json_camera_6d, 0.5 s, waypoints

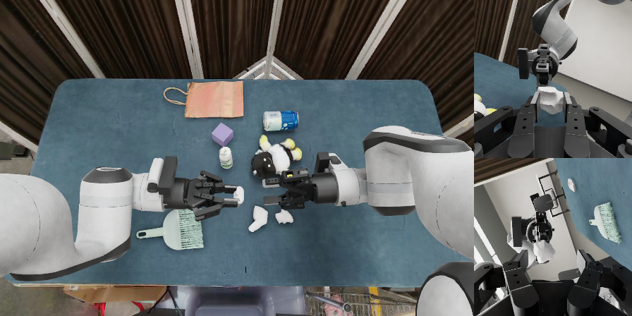R 77 84 673, -100 8 5, 9 67 73, 62. L -11 90 652, 100 5 5, -1 71 -70, 28. Camera 849, 0 -38 -93
{"right": {"position": [0.077, 0.084, 0.673], "rotation": [-0.025, -0.736, 0.676, 0.093, 0.672, 0.735], "gripper": 0.062}, "left": {"position": [-0.011, 0.090, 0.652], "rotation": [0.071, -0.698, -0.713, -0.006, 0.714, -0.700], "gripper": 0.028}}

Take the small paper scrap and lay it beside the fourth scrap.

{"right": {"position": [0.073, 0.071, 0.661], "rotation": [-0.008, -0.738, 0.675, 0.003, 0.675, 0.738], "gripper": 0.062}, "left": {"position": [-0.010, 0.071, 0.655], "rotation": [0.012, -0.670, -0.743, 0.007, 0.743, -0.670], "gripper": 0.000}}
